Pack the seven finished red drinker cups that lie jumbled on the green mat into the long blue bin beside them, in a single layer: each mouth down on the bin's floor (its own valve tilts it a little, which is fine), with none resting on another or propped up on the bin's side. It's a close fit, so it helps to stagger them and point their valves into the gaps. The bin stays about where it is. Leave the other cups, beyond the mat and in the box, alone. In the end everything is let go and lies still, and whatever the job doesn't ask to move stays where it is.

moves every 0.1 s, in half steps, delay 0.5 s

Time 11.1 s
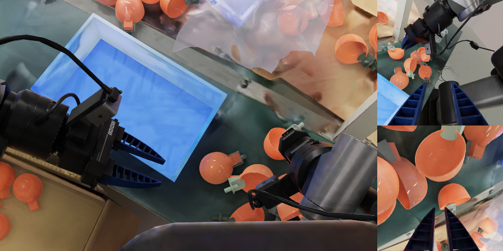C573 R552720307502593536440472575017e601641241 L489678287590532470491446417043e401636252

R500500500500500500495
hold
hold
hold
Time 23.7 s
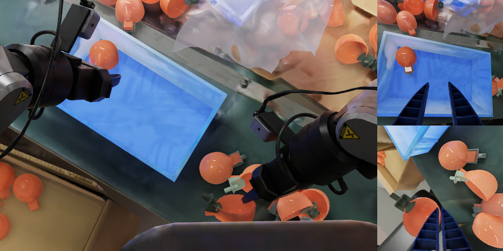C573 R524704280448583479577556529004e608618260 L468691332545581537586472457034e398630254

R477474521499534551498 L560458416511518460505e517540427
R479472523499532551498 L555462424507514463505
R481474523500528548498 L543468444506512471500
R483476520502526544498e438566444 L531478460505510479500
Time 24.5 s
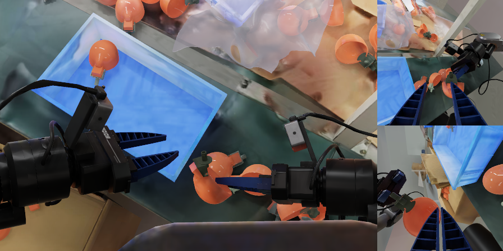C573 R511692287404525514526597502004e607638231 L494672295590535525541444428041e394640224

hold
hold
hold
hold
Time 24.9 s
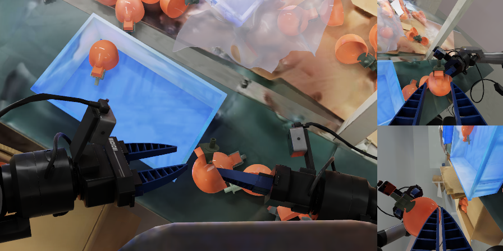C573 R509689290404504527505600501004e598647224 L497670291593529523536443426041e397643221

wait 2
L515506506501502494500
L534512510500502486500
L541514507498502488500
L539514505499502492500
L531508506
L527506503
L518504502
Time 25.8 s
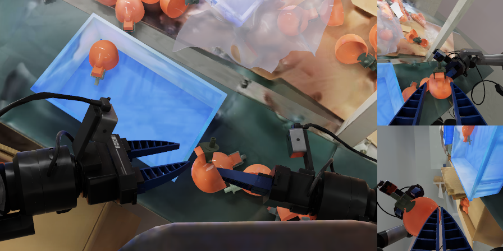C573 R509689290404504527504600501004e597647224 L499671293594525523533443425041e399644221

L514504500
L508502501498500500460
L504500497498500500460
L502500498500502500473
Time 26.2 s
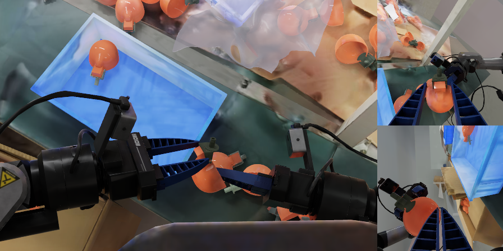C573 R509689290404504527504600501004e597647224 L507673294595521522530441425041e405650224

L500502498500502500475
L500502498500500500475
L500502498500500500475
hold
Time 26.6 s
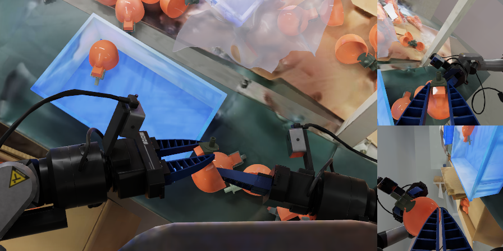C573 R509689290404504527504600501004e597647224 L508673295595521522530441425026e406650225

hold
hold
hold
R500500500500500500518
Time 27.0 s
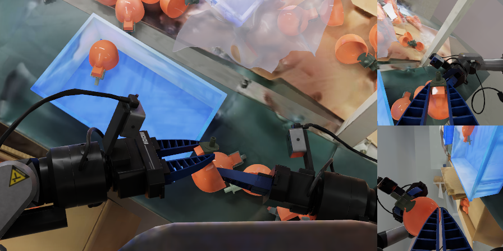C573 R509689290404504527504600501003e597647224 L508673295596520522529441425026e406650225

R500500500500500500518
R500500500500500500513
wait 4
R516500498
R531500494
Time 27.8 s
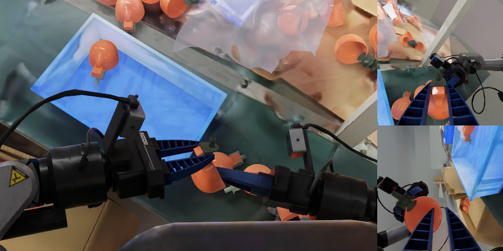C573 R509689290404504527504600501020e598647223 L508674295595520522530441425026e406650225

R546512494494506487500 L485508510504508512490
R548520498487510476500 L471516522509516523490
R540522497479512464500 L451522541515526536490
R531526502476516457500 L440528548518532544490
R524524499476516455500 L435528555520532548490
R524524497474514455500 L436528553520532548490
R515522494479510460500 L436526553520534548490
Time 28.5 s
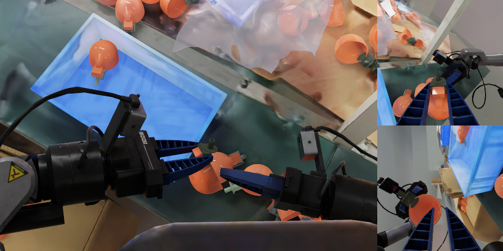C573 R515690289405510529509600497020e602643222 L507675295595525518529443423026e405649229

R514510498488504473500 L462514535512520527490
R493502493492498483500 L462512535512518527490
R504508501491504481500 L472514520507514521490
R519508504493504481500 L490498517505504507490
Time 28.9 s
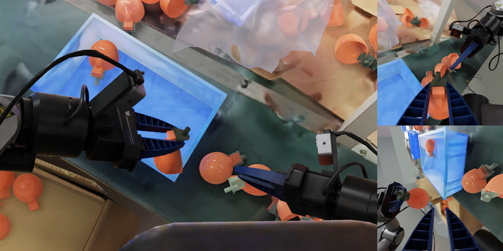C573 R522697291420548536539587472020e615626227 L493682304583556500524464410026e401639248

R536516509488508467500 L472514520507514521490
R532522510478514458500e437416617 L445528540515528540490
R527522509478512454500e436434599 L441524554520534546490
R531524508476512453500e439456577 L440524550518534546490e532444562
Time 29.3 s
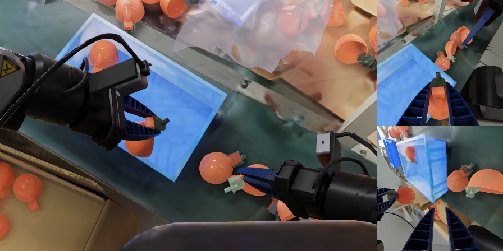C573 R522699290428561534549579463020e619611244 L486686310570571494517475405026e403632259

R527520503478510458500e447470559 L440524550518534546490e536442556
R520516499481508466500e452480549 L434526553518532548490
R506506501491504481500 L436526551518532546490
R499498504 L440526550518534546490
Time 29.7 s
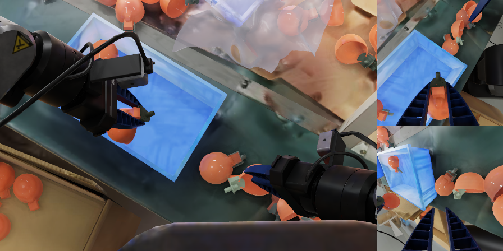C573 R527703291446578531560561449020e611597264 L476691317550586491504487401026e408626268

L443524546516530542490e538468531
Re516516484 L453520540513528539490e534470526
R501498504e520520481 L458514534512522531490
L471510524509516521490
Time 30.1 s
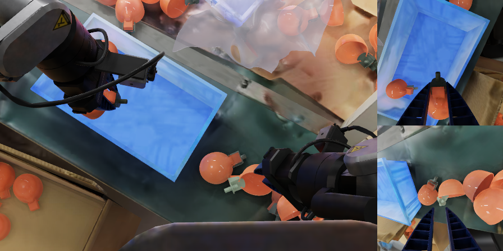C573 R532706292466591524568541439020e604593273 L463697327516599495482498402026e415618278

L483506512505508509490
L497500506e505488505
Le503488506
L497496504
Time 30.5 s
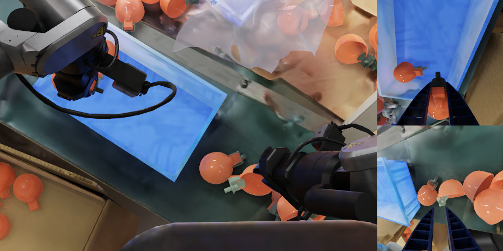C573 R531706291467591524569541440020e604593273 L454701334491600503465500406026e421614282

L496498503
L498498502
hold
hold
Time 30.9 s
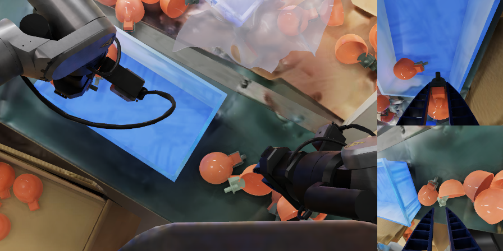C573 R531706292467591524568541439020e605595272 L451702336485599507459500409026e423613283

hold
R491520505 L500520502498496500490
R483540510 L500540502498492498490
R477554513498498498500 L502570498498494498490
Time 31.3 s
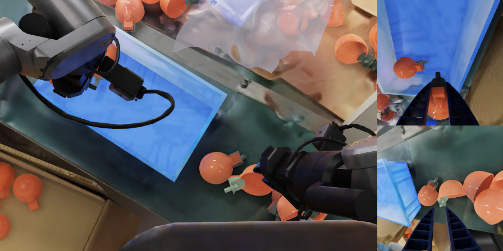C573 R531706292467591524568541439020e605595272 L451702336485599507460500408026e424613283

R477556513e482564502 L500586498
R481544511e494560489 L499582494
R488532504 L499568496
R490520503 L498544498
R492514503 L499526496
R494508503e503518490 L500516498
